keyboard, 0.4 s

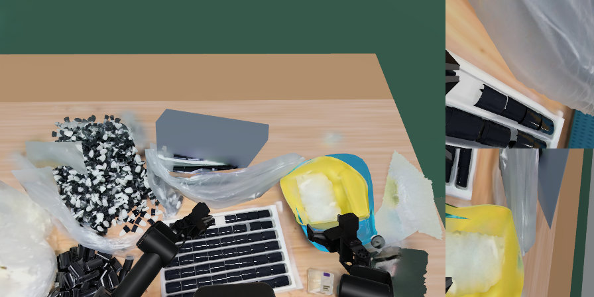R 354 998 299, -24 57 79, 96 1 29, 107. L -29 1194 354, 57 70 42, 59 0 -81, 6. Camera 1251, 2 87 50, 100 -2 0

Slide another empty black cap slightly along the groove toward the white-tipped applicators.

L> a19 r3 s3 x1
